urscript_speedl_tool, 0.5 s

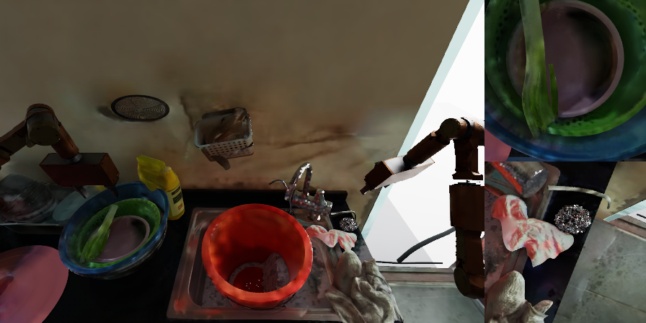R 428 500 555, -13 93 35, 94 0 34, 84. L -431 484 510, 1 98 17, 100 -1 0, 84. Base. Camera 756, 0 58 81, 100 0 0

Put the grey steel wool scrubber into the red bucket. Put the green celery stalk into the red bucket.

speedl(in_tool([-0.028, 0.018, 0.144, -0.04, -0.07, 0.48]), a=5) # right
rq_move(1) # right
speedl(in_tool([0.017, -0.048, 0.091, 0.01, -0.26, -0.01]), a=5) # left
rq_move(106) # left
set_base([0.000, 0.000, 0.000])
